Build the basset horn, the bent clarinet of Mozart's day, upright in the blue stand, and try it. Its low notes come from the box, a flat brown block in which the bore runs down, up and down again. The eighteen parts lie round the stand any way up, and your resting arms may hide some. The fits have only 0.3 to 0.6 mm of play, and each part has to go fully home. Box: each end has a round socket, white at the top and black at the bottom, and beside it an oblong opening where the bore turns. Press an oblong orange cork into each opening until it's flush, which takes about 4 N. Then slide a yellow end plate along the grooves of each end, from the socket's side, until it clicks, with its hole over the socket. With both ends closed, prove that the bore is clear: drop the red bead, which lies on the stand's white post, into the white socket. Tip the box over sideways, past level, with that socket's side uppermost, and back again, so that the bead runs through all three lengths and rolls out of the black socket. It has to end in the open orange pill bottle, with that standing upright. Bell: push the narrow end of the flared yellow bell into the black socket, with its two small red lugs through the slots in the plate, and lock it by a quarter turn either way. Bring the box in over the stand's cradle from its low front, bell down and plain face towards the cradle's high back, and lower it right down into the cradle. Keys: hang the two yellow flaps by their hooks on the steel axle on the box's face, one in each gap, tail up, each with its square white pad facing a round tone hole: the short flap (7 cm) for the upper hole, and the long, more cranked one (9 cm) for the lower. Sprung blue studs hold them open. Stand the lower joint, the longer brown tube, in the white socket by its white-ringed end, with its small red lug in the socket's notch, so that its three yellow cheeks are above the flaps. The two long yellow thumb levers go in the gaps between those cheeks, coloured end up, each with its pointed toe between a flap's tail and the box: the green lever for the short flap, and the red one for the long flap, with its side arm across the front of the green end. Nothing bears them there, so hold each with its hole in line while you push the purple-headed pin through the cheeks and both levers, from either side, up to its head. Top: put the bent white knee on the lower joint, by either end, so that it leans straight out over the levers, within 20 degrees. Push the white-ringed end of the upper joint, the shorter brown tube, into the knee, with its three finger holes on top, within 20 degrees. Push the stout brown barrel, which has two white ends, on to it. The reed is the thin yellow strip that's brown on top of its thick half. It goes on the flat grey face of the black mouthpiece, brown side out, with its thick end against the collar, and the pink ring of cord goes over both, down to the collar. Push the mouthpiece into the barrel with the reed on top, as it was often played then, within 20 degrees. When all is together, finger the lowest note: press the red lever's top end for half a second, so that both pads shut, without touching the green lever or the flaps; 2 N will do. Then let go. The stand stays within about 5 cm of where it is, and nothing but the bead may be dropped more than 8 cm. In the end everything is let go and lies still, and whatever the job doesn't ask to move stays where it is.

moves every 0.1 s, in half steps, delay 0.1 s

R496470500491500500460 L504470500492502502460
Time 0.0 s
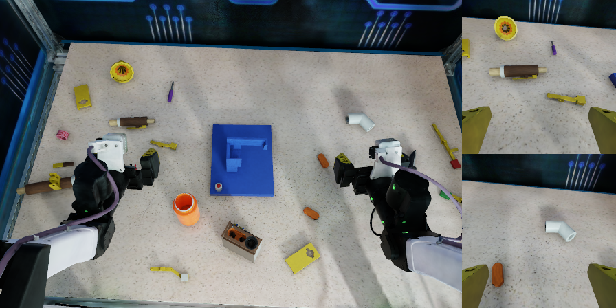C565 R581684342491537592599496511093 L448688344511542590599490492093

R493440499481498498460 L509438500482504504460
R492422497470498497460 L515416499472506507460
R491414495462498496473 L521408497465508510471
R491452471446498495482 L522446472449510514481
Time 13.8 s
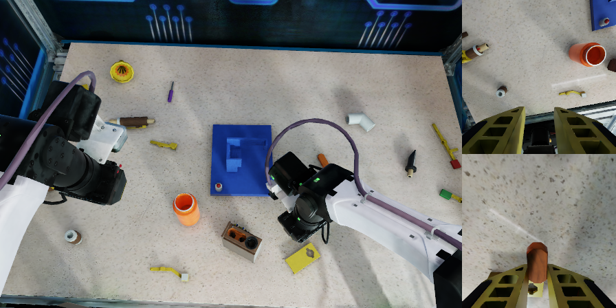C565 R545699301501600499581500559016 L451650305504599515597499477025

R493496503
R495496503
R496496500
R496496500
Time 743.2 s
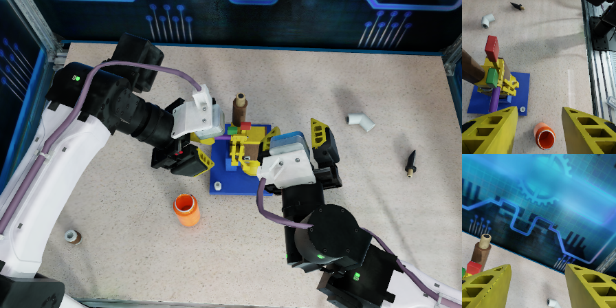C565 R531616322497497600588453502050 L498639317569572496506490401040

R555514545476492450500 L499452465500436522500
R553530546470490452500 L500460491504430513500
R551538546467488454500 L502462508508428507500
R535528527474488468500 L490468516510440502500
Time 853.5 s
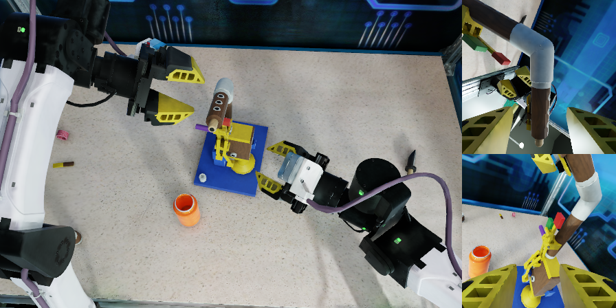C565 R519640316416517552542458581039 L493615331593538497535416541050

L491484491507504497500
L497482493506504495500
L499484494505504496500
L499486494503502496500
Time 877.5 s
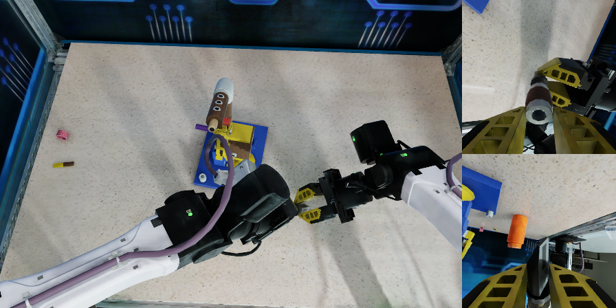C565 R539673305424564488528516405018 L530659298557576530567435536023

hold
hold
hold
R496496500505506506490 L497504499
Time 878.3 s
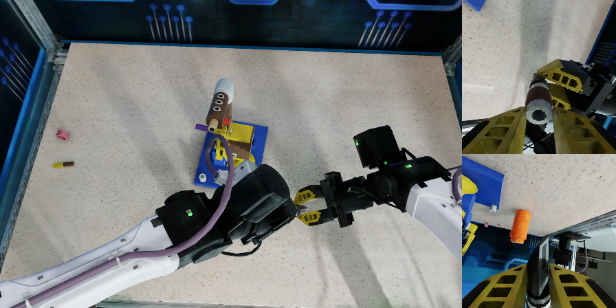C565 R538671303421561494523520405018 L531659298558576528567435536023

R484482503515512513490 L496516500498498505490
R484480503511506510490 L495516503499496507490
R481480502511502508490 L493514503499496507490
R481480502508496507490 L493516503499496507490
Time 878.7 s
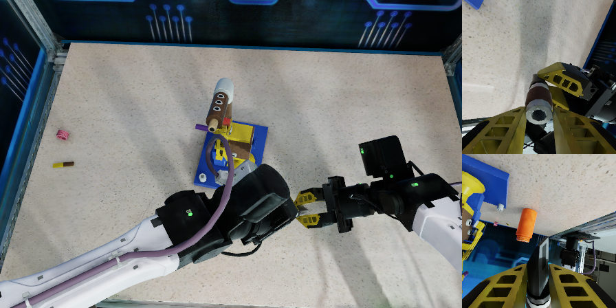C565 R537670303420559501516522404018 L531659298559576528567435536023

R482478500505492506490 L495514503498496505490
R486480502503488505490 L495514504500496504490
R487480504497484504490 L495512504
R487482502492478502490 L495512503
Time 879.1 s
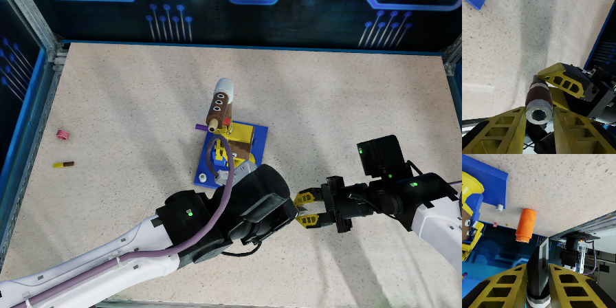C565 R537670303420561499517521404018 L530659298558576528567435536023

R487482500490476503490 L496512502
R492486497492480502490 L497508499
R496490495496488502490 L498504496
R496490495499492503490 L499502494
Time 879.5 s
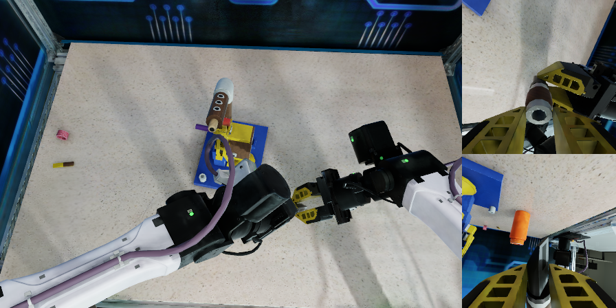C565 R537670304423563490525516405018 L530659299557576530567435536023

R498494496 L499498494497502499490
R499496498498496501490 L497494495
R499496498 L497494495
R499496498 L497494495
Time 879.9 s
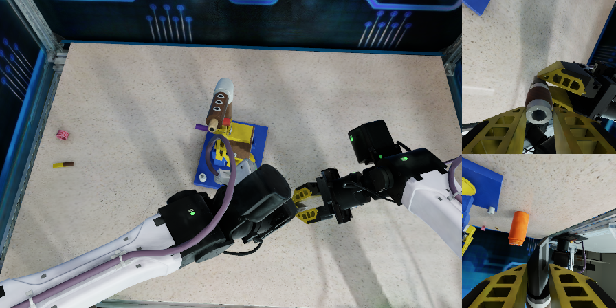C565 R537670304424564490527516405018 L530659299557577530567436537023

R499496498 L497494495
R497496499 L497494495
R497496499 L497494495
R497496499 L497494495
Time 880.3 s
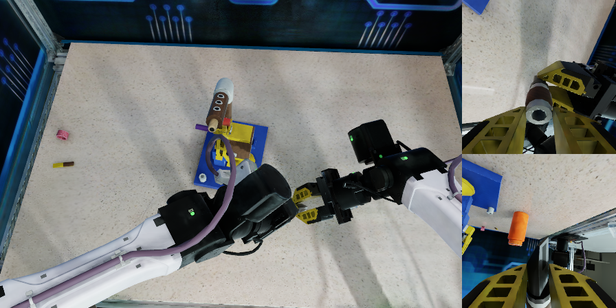C565 R537670304424564489527516405018 L530659299557577530567436537023

L497494495
L498494496
L498494496
L498494496
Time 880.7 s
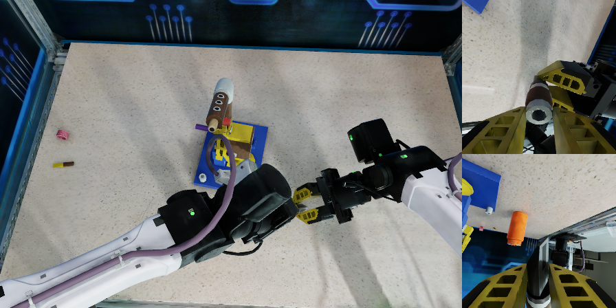C565 R537670304424564488528515405018 L531659299557577530567436537023

L500494496
L499494498
L499494498
L498494501
L500496500
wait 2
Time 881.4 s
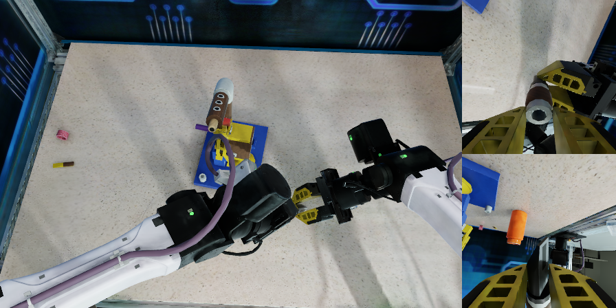C565 R537670303424564488528515405018 L530659298557577529567436537023

hold
R501502502500500500514
R502502499
hold
R509514500501500493490 L506492504
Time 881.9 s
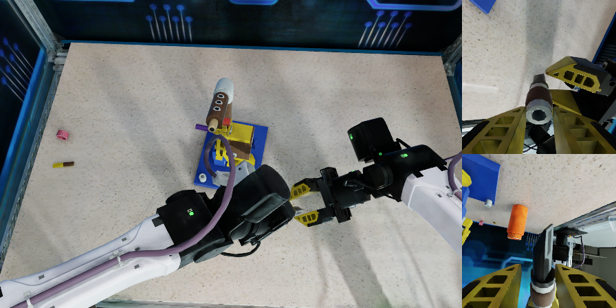C565 R536668304422561487528516405031 L529660298555578528569438538023

R509516500500500491490 L507490505504500494490
R509516500500502491494 L508492503504500494490
R507514501501502493500 L509492500
R508514503501502493500 L508492503
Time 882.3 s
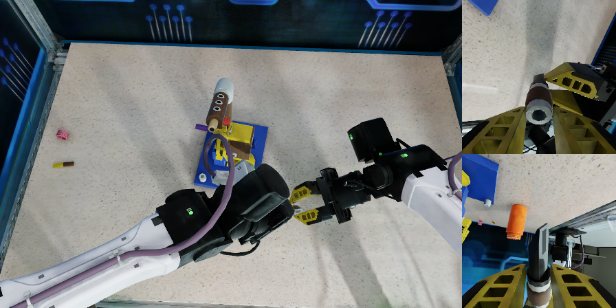C565 R536668303422561487528515405021 L529660298555578529569438538023

R508514503501502493500 L507492501
R507514501501502493500 L507492501
R505512502501500493500 L507492501
R504512500499500494500 L507492501
R504510500 L504492500
R504508500
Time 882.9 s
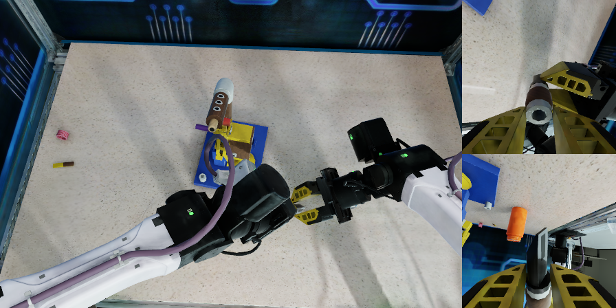C565 R536669303423562487528515405021 L530659299557577530567436537023

R502506499
R502506499 L495500498
R501504497 L496502497
L496504497
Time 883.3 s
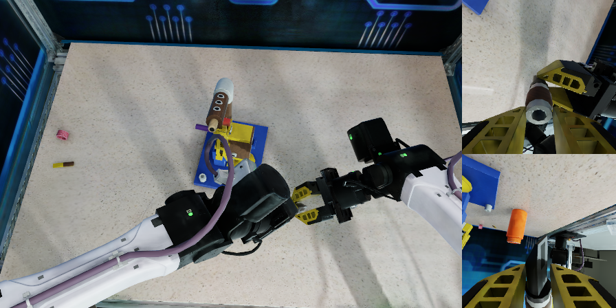C565 R537670304424563487528515405021 L530659299558576530567435536023

L497504499
L497504499
L497504499
L497504499
L497504499
R502500499500500500521 L497504499
R504498500500500500521 L497504499
R504492498497496499511 L497504499
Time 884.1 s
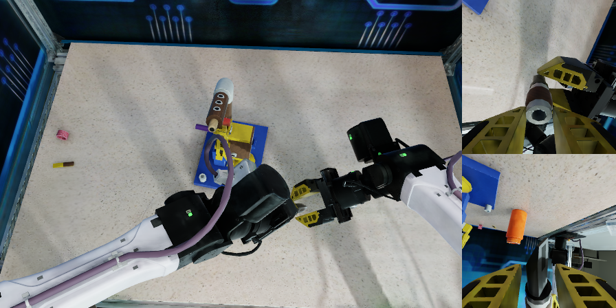C565 R537670304424563487529515405036 L530659299558576530567435536023

R499484494494492496500 L497504499
R494472492488486494500 L497502499
R489462490488482493500
R485462483484478490500
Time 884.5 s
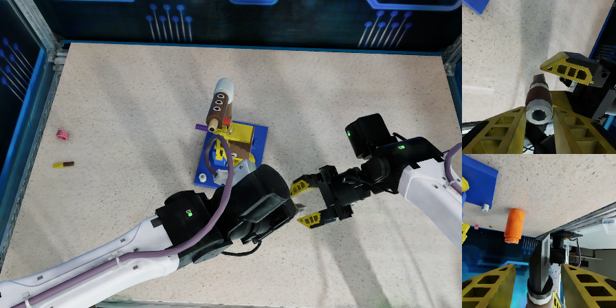C565 R536668304425564483532513406042 L530659298557576530567435536023

R480466472480476490500
R481470469480480492500
R484476472483484493500
R490482474486488494500
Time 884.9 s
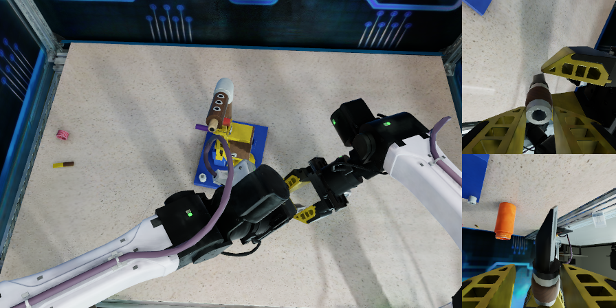C565 R533664303430566471543506410042 L530659298557577530567436537023

R491486478488490494500
R492490479488492494500
R497490484491496495500
R498490487492498497500
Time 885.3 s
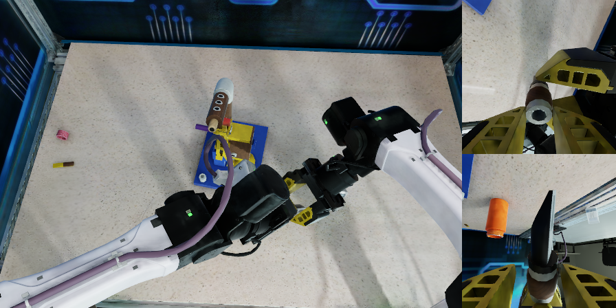C565 R531663302433566466547502412042 L530659298557577530567436537023

R500492491494498496500
R500492491494498496500
R500492491495498498500
R500492491
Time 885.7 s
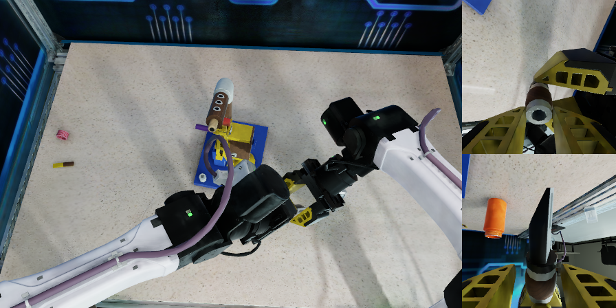C565 R531663301433566465547501412042 L530659298557577530567436537023

R499492494
R500494496
hold
hold
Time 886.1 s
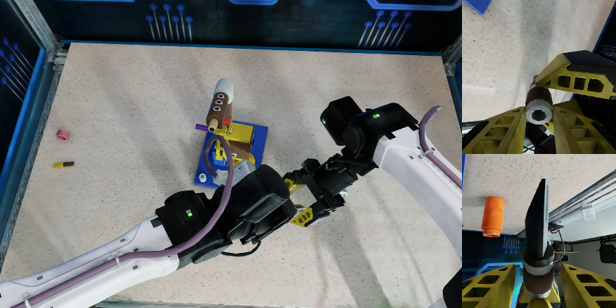C565 R531662300434565463548500412042 L530659298557577530567436537023

hold
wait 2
R495502498
R490500498
R490500498
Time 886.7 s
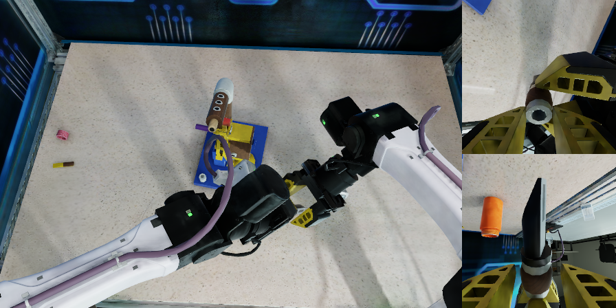C565 R531662300434565463548499413042 L530659298557577530567436537023

R494500501
R497500504
R498500505
R498500505
R498500505
R498500505
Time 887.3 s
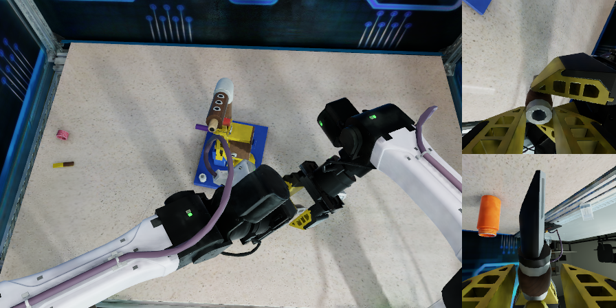C565 R530662299435565462549499413042 L530659298557577530567436537023

R498500505
R498500505
R497500504
hold
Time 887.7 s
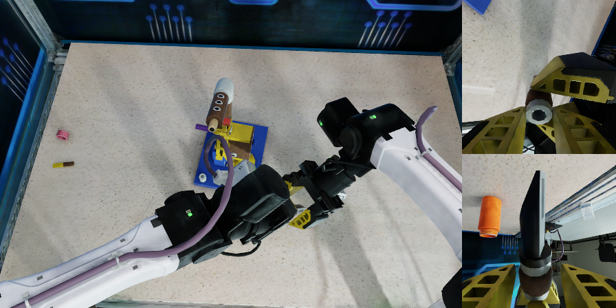C565 R530662299434565462548498413042 L530659298557577530567436537023

hold
hold
hold
hold
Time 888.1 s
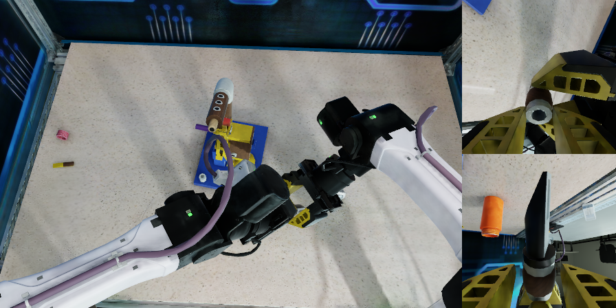C565 R530662300434565463548499412042 L530659298557577530567436537023

hold
R501500497498500501460
R501500497498500501460
R499500498498500501473
R499500498498500501473
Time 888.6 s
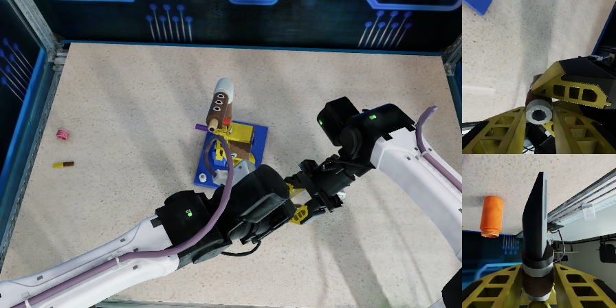C565 R530662300434565463548499412028 L530659298557577530567436537023

R499500498498500501473
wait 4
L500500500500500500514
L499500498500500500512
L494492496500500500511
L486484494
L467462487
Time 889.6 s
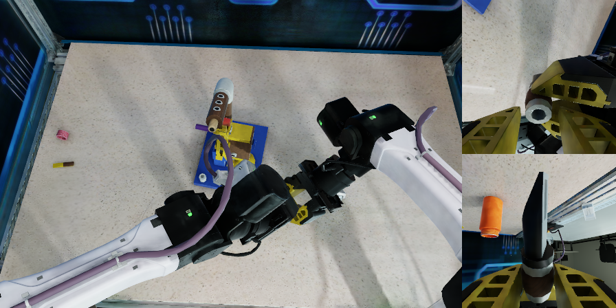C565 R530662300434565463548499412027 L530659298557577529567436537034

L448438479
L454442482
L468462489
L480494494
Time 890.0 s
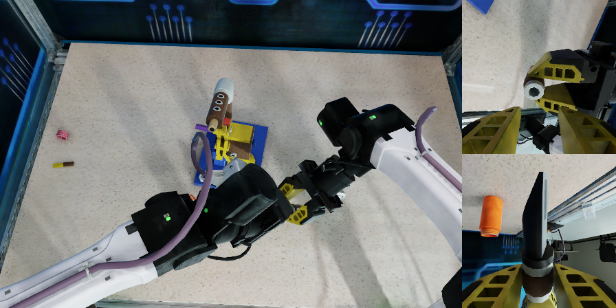C565 R530662300434565463548499412027 L526651296559575530566434536034

L485512496497498508500
L486512498499498507500
L489510501498498505500
L492506502
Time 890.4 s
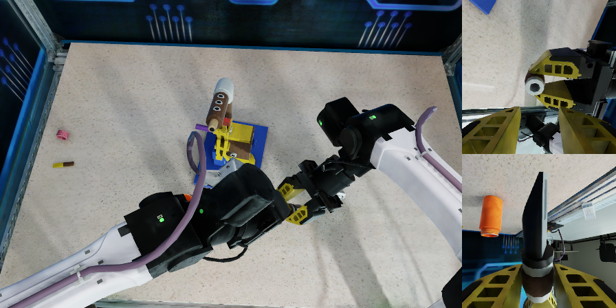C565 R530662300434565463548499412027 L525650295558576529566435536034

L494506501
L495504503
L496502502
hold
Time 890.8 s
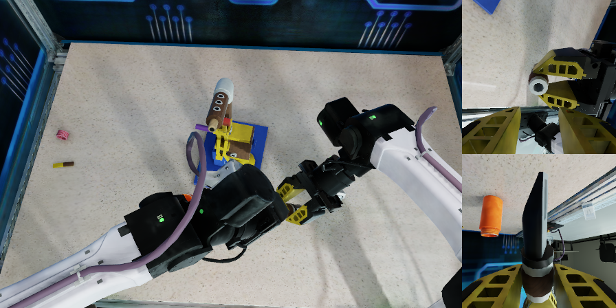C565 R530662300434565463548499412027 L524651294557577529567436537034

hold
R504502498512494506490 L469492504505504506500
R505502496520488510490 L441486506511512513500
R505502496526484512490 L429480505514514515500
R502494499534482515490 L420480501516522519500
R501486502540482518490 L416488496518526524500
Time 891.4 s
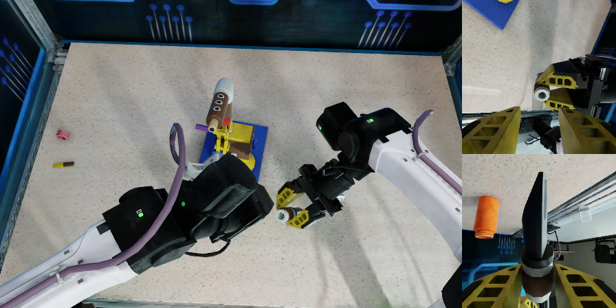C565 R530665298434565461552502415027 L516648297554578532570437534034

R503484501542482518490 L417496498517528527500
R503484501545480520490 L413500495519530531500
R502486504547478520490 L411504494518534533500
R501488506544480519490 L423506493515532531500
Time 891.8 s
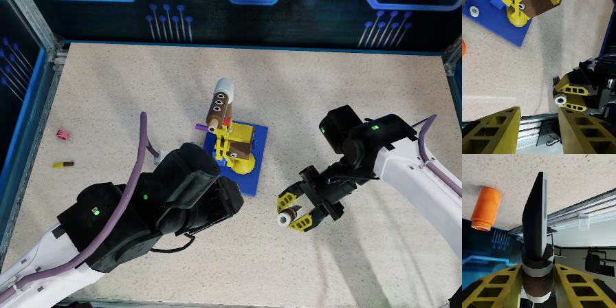C565 R531664297433565464559517421027 L503646299548581534579443522034

R502490508547480520490 L423512493514536533500
R502490508552478520490 L421514492513540536500
R499488507544482517490 L438512492511534528500
R498488510549480519490 L436512491510538531500
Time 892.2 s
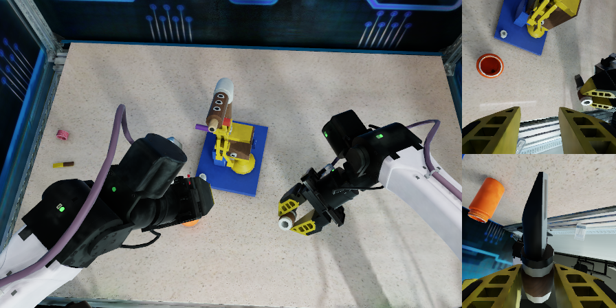C565 R531665296432566468564532430027 L490647300540585534589455508034

R499490512553478519490 L434514492511542532500
R499494512559474521490 L423518497511546537500
R498492514561472522490 L422520500509550538500
R498492519563472521490 L427524500507556537500
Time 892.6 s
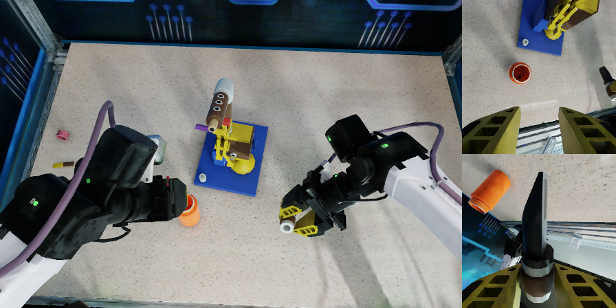C565 R532666295430566472567548443028 L478648301532589534595468493034

R498492519565472520490 L431526500504558536500
R496492520566472522490 L436530504501562535500
R497492521568472521490 L439534507499564534500
R496492524569472520490 L440540513495564531500
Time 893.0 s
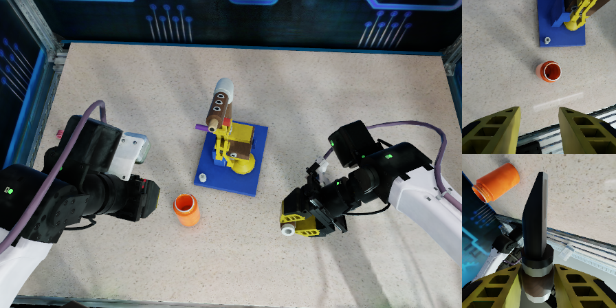C565 R532667295428565476569563464028 L465651304524592531595485472034

R494492525569470520490 L442542517494566529500
R493490528571470519490 L441540520494566525500
R493490528570472517490 L441540520493568521500
R493490528570472517490 L440538522491570518500
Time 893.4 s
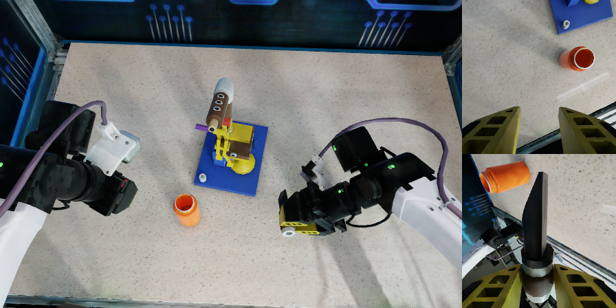C565 R532669295426565481567573489028 L453656308517595525587498450034

R494488529572472516490 L439538525490570516500
R495488531572474516490 L438532528492570511500
R495488531570474517490 L438530528493570508500
R494486529560480513490 L457522521495556503500
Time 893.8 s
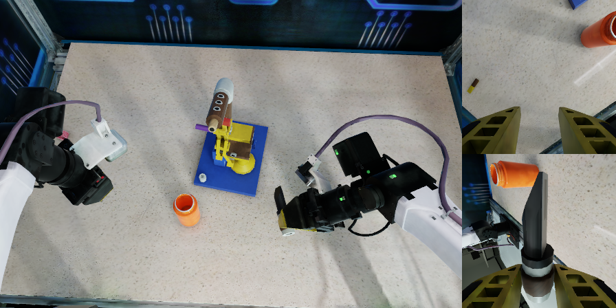C565 R532671296424564486562577514028 L440662314514598518570503429034

R492484530557482512490 L459524522493554499500
R492482530557482512490 L457526525494552496500
R494482529557484512490 L452528530494548496500
R493482528557484512490 L449534533493546495500
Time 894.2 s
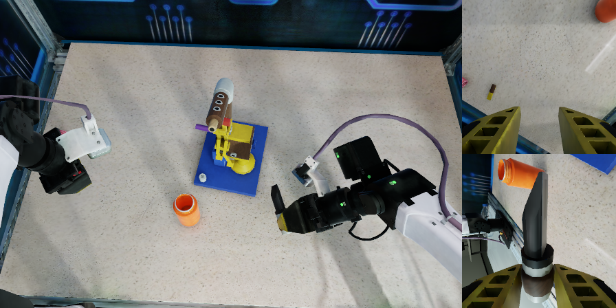C565 R532672297423563489557576532028 L430665319514598514554504416034

R493482528559484512490 L453534536493544495500
R494480529559484512490 L451536541494542492500
R495478531551488509490 L470530525494532492500
R495478531551488509490 L472534525493530490500
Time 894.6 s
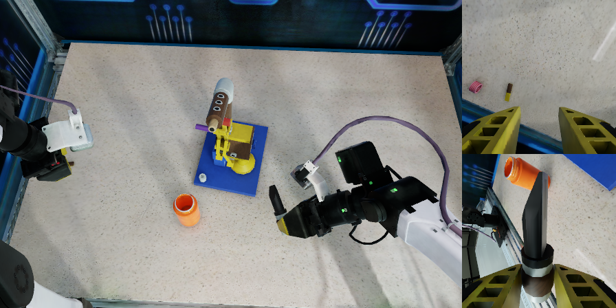C565 R531673297421561492551572547028 L419669327515598511539504408034

R494480529551488509490 L469538528495528489500
R496482529555486509490 L456546539495528489500
R496480529548490508490 L471542523492522488500
R495478531551488509490 L473546522493522490500
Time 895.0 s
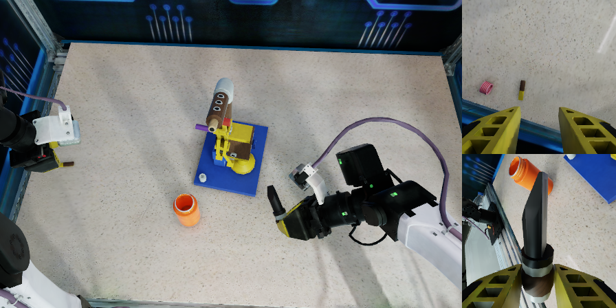C565 R531674297420560495546566559028 L411674333517598509529504405034

R495478531553488508490 L471548523495524489500
R495480531555486509490 L459558531497524488500
R494476529548490508490 L471552518494518487500
R495476531554488510490 L473558513494520487500
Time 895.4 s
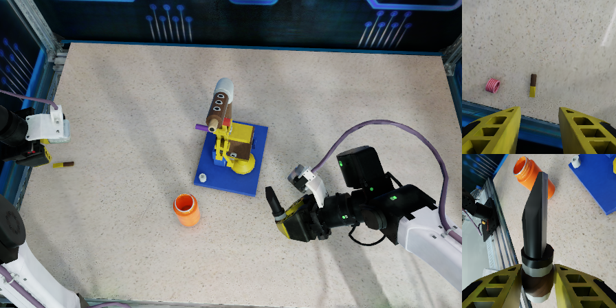C565 R531675298420559497541559569028 L403680338518598507522503402034

R493476532560486509490 L473560517497522488500
R494478529557488508490 L476558518497518488500
R493476532562486510490 L486568509497514488500
R493476537569484509490 L503572501496510491500
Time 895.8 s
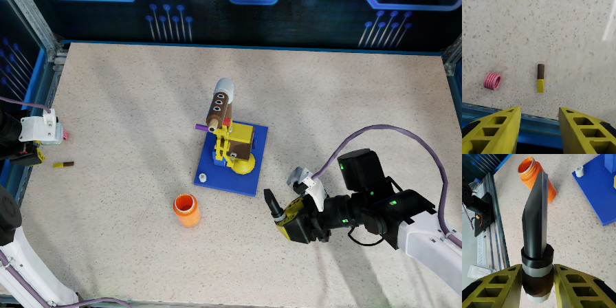C565 R531676298418558499535550580028 L397687341520598505515502401034

R493476537573482509490 L513556498497508490500
R492476539578480509490 L519550493495506489500
R492474539580480510490 L520540490492504488500
R491472542582480509490 L519536489492504488500
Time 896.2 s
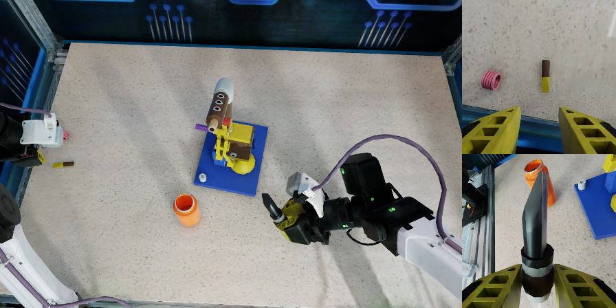C565 R531678299417556503525532591028 L395690342519598508513505401034

R490470540582482509490 L522536485489504487500
R490468543582482509490 L522536485489504487500
R491468542581482507490 L520532486489504487500
R490468545583482507490 L514522489491502491500
